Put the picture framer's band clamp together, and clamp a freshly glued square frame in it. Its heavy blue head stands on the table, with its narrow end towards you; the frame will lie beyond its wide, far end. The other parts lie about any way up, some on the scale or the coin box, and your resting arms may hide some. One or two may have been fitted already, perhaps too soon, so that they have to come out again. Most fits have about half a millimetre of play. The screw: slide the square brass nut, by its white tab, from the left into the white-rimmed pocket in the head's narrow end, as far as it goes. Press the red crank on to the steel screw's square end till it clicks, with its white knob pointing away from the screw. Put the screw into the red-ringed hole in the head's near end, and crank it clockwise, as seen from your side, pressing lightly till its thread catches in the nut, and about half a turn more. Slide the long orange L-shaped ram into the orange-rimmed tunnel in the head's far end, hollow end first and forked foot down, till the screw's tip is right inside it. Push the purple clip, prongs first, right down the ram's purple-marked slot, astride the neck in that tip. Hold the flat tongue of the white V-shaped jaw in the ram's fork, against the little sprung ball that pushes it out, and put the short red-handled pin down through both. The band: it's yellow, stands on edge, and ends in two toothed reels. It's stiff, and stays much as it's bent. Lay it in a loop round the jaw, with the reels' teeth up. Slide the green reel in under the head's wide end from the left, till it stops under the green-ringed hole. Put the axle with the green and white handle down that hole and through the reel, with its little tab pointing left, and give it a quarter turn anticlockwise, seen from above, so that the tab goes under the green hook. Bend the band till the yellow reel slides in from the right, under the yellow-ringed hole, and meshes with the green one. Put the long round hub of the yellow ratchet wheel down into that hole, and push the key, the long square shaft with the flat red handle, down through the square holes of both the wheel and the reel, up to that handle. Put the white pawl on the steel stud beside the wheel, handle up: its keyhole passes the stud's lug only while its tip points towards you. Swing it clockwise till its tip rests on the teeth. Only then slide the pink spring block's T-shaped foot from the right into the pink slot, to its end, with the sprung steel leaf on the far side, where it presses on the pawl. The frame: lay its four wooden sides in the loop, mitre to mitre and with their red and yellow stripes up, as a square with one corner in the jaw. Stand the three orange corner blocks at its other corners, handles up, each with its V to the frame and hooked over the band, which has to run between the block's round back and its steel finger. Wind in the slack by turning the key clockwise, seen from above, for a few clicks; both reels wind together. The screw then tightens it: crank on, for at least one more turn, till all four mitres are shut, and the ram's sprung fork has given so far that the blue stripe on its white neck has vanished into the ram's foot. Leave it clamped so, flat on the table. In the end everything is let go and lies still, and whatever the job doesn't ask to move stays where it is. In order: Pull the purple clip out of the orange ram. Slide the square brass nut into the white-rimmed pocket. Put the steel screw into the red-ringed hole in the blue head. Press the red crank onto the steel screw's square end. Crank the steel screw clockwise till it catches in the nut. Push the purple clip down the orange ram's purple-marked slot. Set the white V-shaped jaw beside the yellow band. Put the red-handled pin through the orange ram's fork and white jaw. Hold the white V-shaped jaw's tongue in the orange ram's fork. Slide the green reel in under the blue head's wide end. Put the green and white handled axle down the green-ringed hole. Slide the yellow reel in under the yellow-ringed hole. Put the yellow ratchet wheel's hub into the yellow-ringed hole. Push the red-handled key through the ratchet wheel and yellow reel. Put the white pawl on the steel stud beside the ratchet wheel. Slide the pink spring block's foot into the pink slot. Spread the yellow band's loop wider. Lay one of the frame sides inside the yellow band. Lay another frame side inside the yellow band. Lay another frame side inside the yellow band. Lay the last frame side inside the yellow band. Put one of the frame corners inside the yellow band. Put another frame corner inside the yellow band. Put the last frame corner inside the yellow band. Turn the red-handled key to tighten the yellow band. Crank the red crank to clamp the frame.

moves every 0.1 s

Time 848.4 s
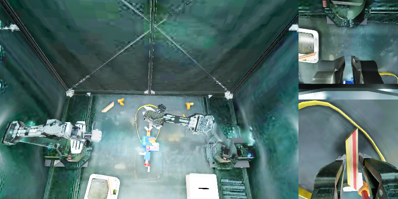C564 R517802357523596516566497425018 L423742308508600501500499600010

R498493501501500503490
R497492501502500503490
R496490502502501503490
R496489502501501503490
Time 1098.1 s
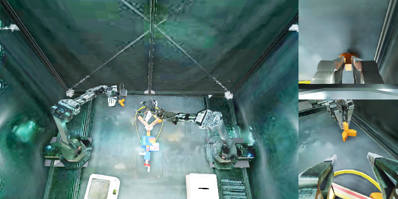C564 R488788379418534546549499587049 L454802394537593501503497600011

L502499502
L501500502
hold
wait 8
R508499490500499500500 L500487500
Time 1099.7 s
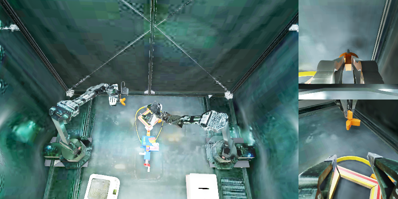C564 R497788371417534544546499589049 L458795393536593500503499600011

R522501470499496500500 L524478483502504499490
R523502472499497500500 L527481479502503499490
R524503472499497499500 L531481476502504499490
R517504478 L523485482502503499490
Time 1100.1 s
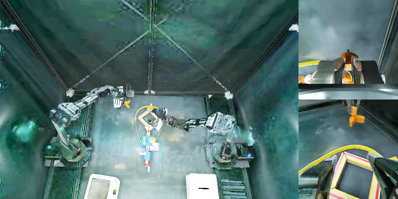C564 R504787363415533541544499590049 L467790385536593499506499600011

R514505481 L522486481502503499490
R514504483499498499500 L523486479502502499490
R516505481 L528486474502503499490
R512505485 L523487480502504499490
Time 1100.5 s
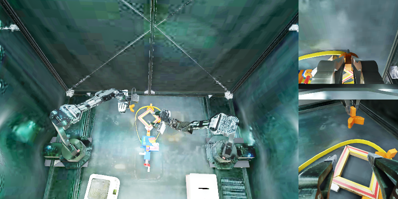C564 R509786359415533541543499590049 L474789378535594498508500600011

R506506490 L520492480502504498490
R503506494 L517494481502502498490
R502506495 L518496479502502498490
R501506495 L516498479
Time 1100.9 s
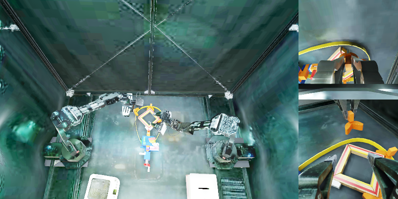C564 R510786357415533540542500591049 L482788370536593497512498599011

R501507495 L509499485
R501507495 L503503492
R502507495 L500507495
R502507495 L500508497
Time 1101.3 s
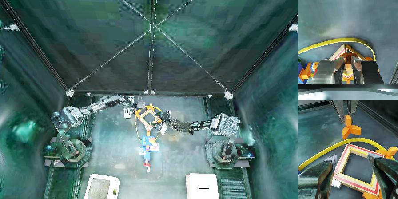C564 R510786357415533540542500591049 L484789368537593498513497599011

R501506496 L500510496
R501505497 L499512496
R501505497 L499512496
R501505497 L499511496
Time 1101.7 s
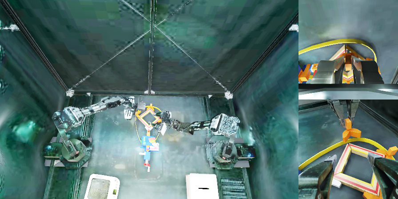C564 R510786357415533540542500591049 L484791367537593498512497599011

R501505497 L499510496
R501505497 L499508496
R501505497 L498506497
R500504498 L498504497
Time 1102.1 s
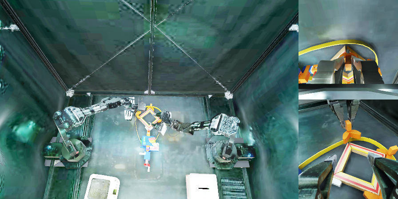C564 R510787357415534540542500591049 L485792367537593498512497599011

R500504499 L498504498
R500504499 L498504498
R500504499 L498502499
R500504499 L498502498
R501503500 L498502498
R501502501 L498502499
R500502501 L498502499
R500502501 L498502499
R500502501 L498502499
R500502501 L498502499
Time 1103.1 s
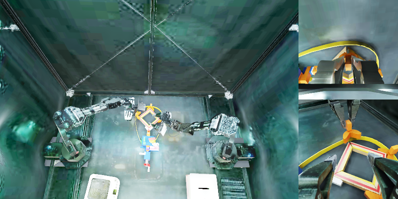C564 R510787356415534539542500591049 L484793366537593498512497599011

R500502501
hold
hold
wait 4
L500502499499500500490
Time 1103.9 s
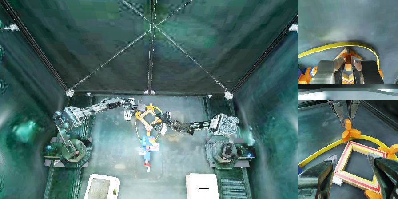C564 R510788356415535539542500591049 L484794366537593498512497599011

L500505499
L499506499498499501490
L499508499
L499509498498498501490
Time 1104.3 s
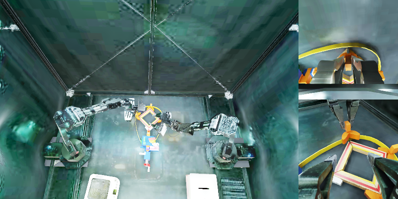C564 R510788356415535539542500591049 L484795366537593497512499599011

L499507498
L499505499
L499502500
L499502500
L499502500
L499502500
L500502499
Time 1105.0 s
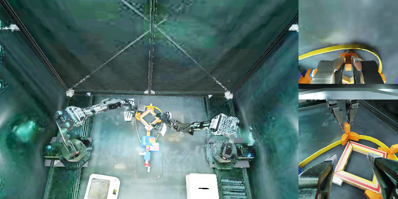C564 R510788356415535539542500591049 L484796365536593496511499599011

hold
hold
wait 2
L500503500
L499506500500499501490
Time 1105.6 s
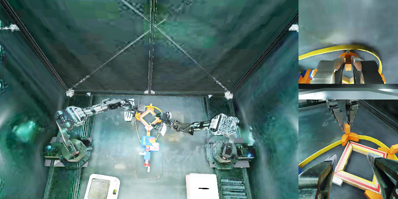C564 R510788356415535539542500591049 L484797366536593496511500599011

L499508500
L499508500
L500508500
L500508499
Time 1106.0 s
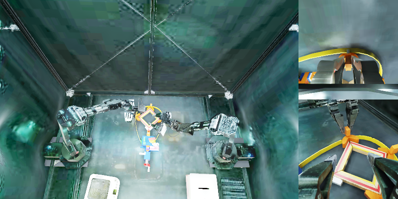C564 R510788356415535539542500591049 L483799366536593497509500600011

L500508499
L500508499
L500505499
L500503498
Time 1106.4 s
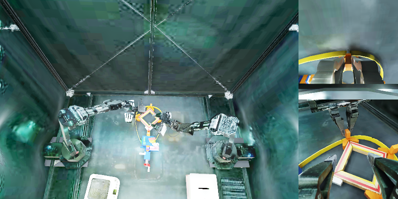C564 R510788356415535539542500591049 L483802366536593497509500600011

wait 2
L503500499
L506500499
L506499500
L505499500
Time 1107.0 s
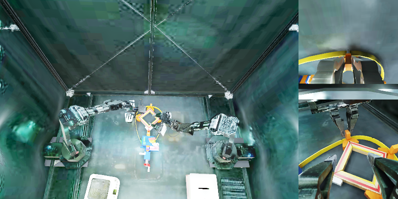C564 R510788356415535539542500591049 L484802366535593496509500600011

L504499500
L504499499
L504499499
L504499499
L504499499
L504499499
L502499500
L502499500
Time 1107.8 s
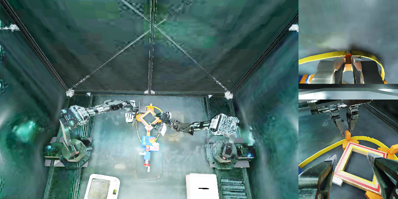C564 R510788356415535539542500591049 L485802365535594496510500599011

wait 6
L500500500500500500514
L500500500500500500511
L500499501500500500509
L499499502
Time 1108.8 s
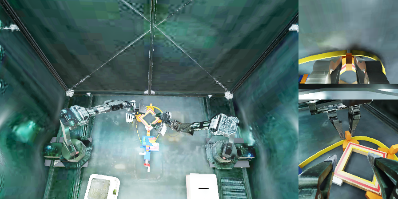C564 R510788356415535539542500591049 L485802365535594496511500599021

hold
L499499502
L499499502
L499500502
L499500502
L499500502
L499499502
L499499502
L498499501
L499499502
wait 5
R505483503501500501500 L499489501
R509467507502501502500 L499477500
R516448508503503502495 L499467495
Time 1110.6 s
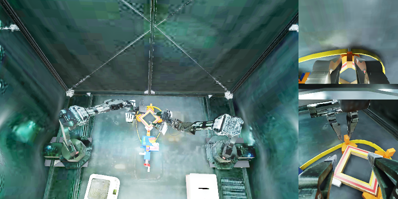C564 R511784357415534539542499591049 L485800365534594495510501599021

R521441506502504500495 L500461491500501499500
R522445498501502496494 L499457476499503500500
R522453493500501493500 L497455464498504501500
R518469489498499491495 L496458460499505501500
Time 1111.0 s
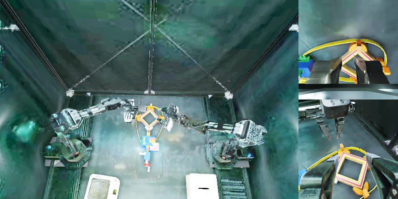C564 R519764356418538542544496590042 L483785358533594493511503599021

R513481487497498490500 L494464461499505502500
R508486488497498490500 L491471465499504503500
R503487485497496490500 L487474466499503503500
R500489481496495490500 L485475465499503503500
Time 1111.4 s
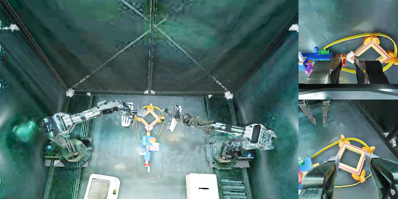C564 R523760353423551538541494591039 L481774347530595491514505599021

R500491480496495489500 L483477465499503503500
R499494481497495489495 L482479466499503504500
R498495481497495488495 L479480467499503504500
R498496481497494488500 L478481467499503505500
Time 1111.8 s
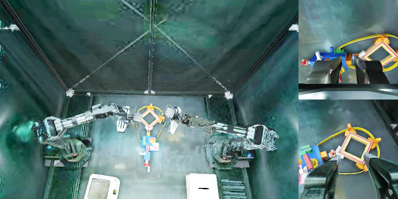C564 R524760347429562532536493593035 L476767337527596490515506599021

R497497481496494488500 L476481468500503505500
R496497481497494488500 L473483469500502505500
R496499481496494488500 L473483470500502504500
R496503481497494487500 L471485472501502505500
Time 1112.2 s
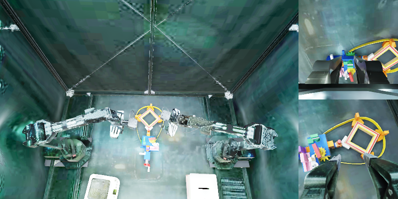C564 R524760341439575524528492596035 L467758326522597490516506599021

R495503482497494487500 L469486473501502505500
R494503482497493487500 L469487474501502505500
R494503483497493487495 L467489476501501506500
R493504483497493487495 L465489479501500506500
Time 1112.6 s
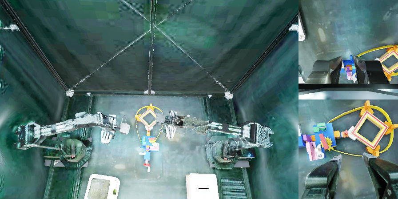C564 R524762336451585517520492598032 L457751318518598492516505599021

R493504483497494487500 L464490480502500506500
R492505483497493487500 L463491482502500505500
R491505483497493487500 L462493483502500506500
R491505483497493488500 L462494485502500506500
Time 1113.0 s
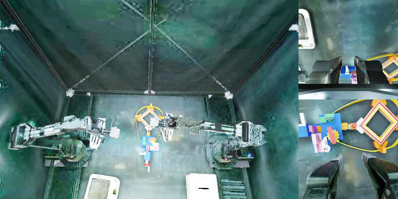C564 R522765331465593511513493599031 L444746312515599494514504599021

R490507484497493487500 L461495488503499506500
R488508484497493487500 L460496490503499506500
R488508485497493487500 L462497492503499505500
R486512485497492487500 L466499495503499505500
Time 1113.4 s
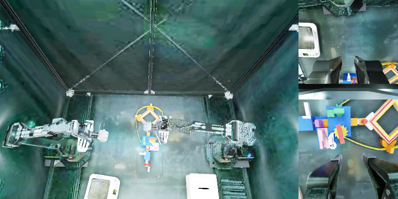C564 R519769327480598505504495600031 L431742309512599498511501599021

R484513487498493488500 L471501497503499505500
R484512489498494489500 L476502498502499505500
R488507491499495493500 L484503499502499504500
R489506493499496495500 L493505500501500504500
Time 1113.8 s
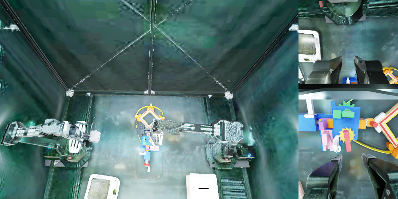C564 R515774324492600502499498600031 L423740308511599500509499600021

R490505495499496496500 L498506500501501504500
R490505495499496497500 L500506500501501504500
R491503495499497498500 L501506500501501504500
R491502495499497498500 L501506500501501503500
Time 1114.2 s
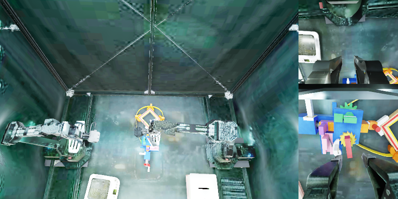C564 R513777324497600501496499600031 L422740308511599500509499600021

R492503494499497497500 L501506500501501503500
R492503495499497498500 L501506500501501503500
R493501495500497499500 L502506499500501504500
R495498495 L502507499500500504500
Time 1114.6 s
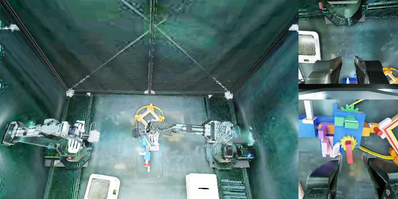C564 R511780324501600500495500600031 L422740308511599501509498600021

R496496495 L501506499500500504500
R496495496 L502506500501500504500
R496495496 L502507500501501504500
R497496496 L502506500500501503500
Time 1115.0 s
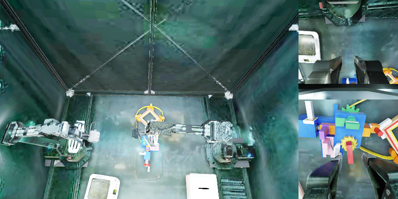C564 R511780324501600500494500600031 L422740308511599501509498600021

R498496496 L502506499500501503500
R498496496 L502507499500501504500
R497496496 L502507500501501504500
R497496496 L502506500501501503500
R498496496 L502506499500501503500
R498496496 L502507499500501504500
R497496496 L502507500500501504500
R497496496 L502507500501501504500
R498496496 L502506500501500503500
R498496496 L502506499500500503500
R497496496 L502507499500501504500
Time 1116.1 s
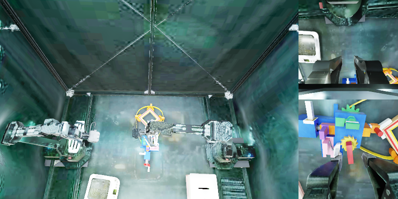C564 R511780324501600500494500600031 L422740308511599501509499600021

R497496496 L502507500500501504500
R498496496 L502506500501501503500
R498496496 L502507500501501504500
R497496496 L502507499500501504500
R497496496 L502507500500501504500
R498496496 L502506500501500503500
R498496496 L502506500501500503500
R497496496 L502507499500501504500
R497496496 L502507499500501504500
R498496496 L502507500500501504500
R498496496 L502506500501501503500
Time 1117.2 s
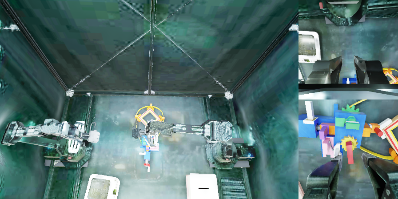C564 R511780324501600500494500600031 L422740308511599500509499600021

R497496496 L502506500501501503500
R497496496 L502507500500501504500
R498496496 L502507500500500504500
R498496496 L502507500501500504500
R496493494 L502507500501500504500
R495491492 L502506499500501503500
R495492492 L502506499500501503500
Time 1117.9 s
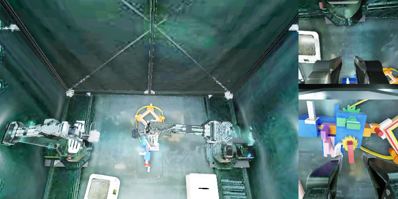C564 R511779323501600500494500600031 L422740308511599501508498600021

R496494494 L502507500500501504500
R498497498 L502507500501501504500
R499500500 L502507500501501504500
R500501501 L502506499500501503500
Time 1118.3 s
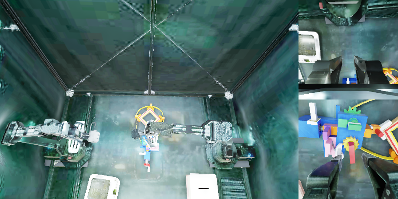C564 R510778323500600501493499600031 L422740308511599501509498600021

L502506500500501503500
L502507500501500504500
L502507500501500504500
L502507500500501504500
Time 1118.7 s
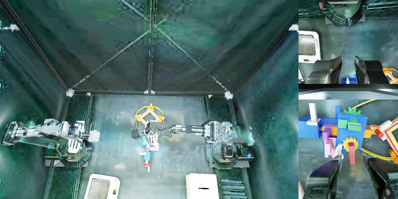C564 R510778323500600501493499600031 L422740308511599501508498600021

L502506499500501503500
L502506499500501503500
L502507500501500504500
L502507500501500504500
L502507500500501504500
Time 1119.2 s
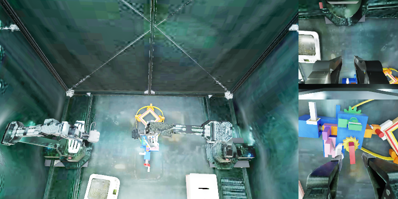C564 R510779323500600500493500600031 L422740308511599501508498600021

L502506499500501503500
L502506499500501503500
L502507500501501504500
L502507500501501504500
R500503500500498500500 L502506500500501503500
R500508500500496500500 L502506499500501503500
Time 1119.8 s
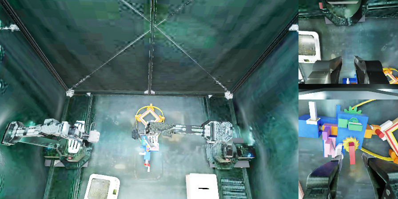C564 R510779323500600501491499600031 L422740308511599501509498600021

R500508500 L502507499500501504500
R500510500500498500494 L502507500501500504500
R500511500500498499494 L502507500501500504500
R500512500499497499500 L502506500500501503500
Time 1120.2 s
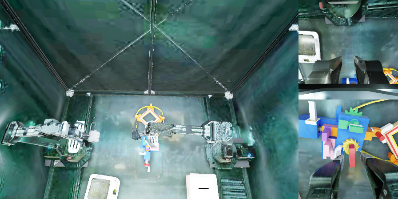C564 R510781323499600501489499599025 L422740308511599501508498600021

R500514500 L502506499500501503500
R501516500 L502507499500501504500
R501517499 L502507500501500504500
R501514500 L502507500501500504500
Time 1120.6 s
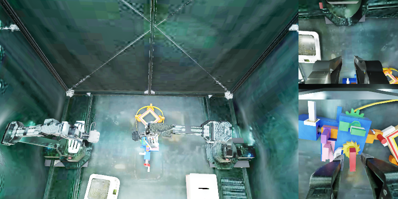C564 R510783323498600501486499599025 L422740308511599501509498600021

R501511500 L502506500500501503500
R502508500 L502506499500501503500
R501507500 L502507499500501504500
R501507500 L502507500501501504500
R501507500 L502506500501501503500
R501507500 L502507500500501504500
R501507500 L502507499500501504500
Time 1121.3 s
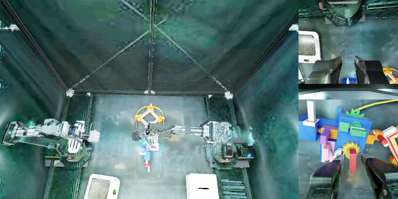C564 R510784323499600500486499599025 L422740308511599501509498600021

R501507500 L502507499500501504500
R501505500 L502506500501500503500
R501503500 L502506500501500503500
L502507500500501504500
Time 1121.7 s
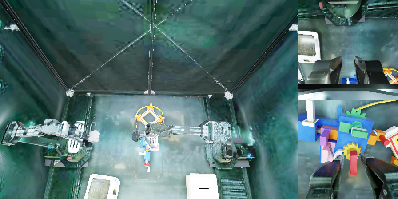C564 R510786322500600500486500599025 L422740308511599501509498600021

L502507499500501504500
L502507499500501504500
R500501500500500500475 L502507500501500504500
R500501501500501500475 L502506500501500503500
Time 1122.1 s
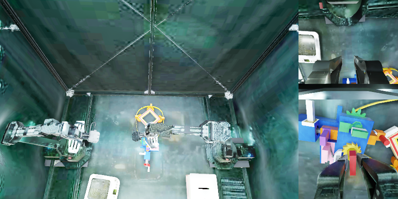C564 R510786322500600500486500599011 L422740308511599501509499600021

R500500501500500500488 L502506500500501503500
R500500500500500500491 L502507499500501504500
R500500499500500500491 L502507499500501504500
R500500499500500500491 L502507500501501504500
L502506500501501503500
L502506500500501503500
L502507500500501504500
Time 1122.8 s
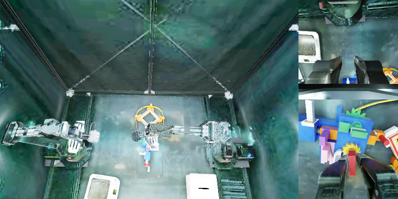C564 R510786323500600500486500599010 L422740308511599500509499600021

L502507500501500504500
L502506500501500503500
L502506499500501503500
L502507499500501504500
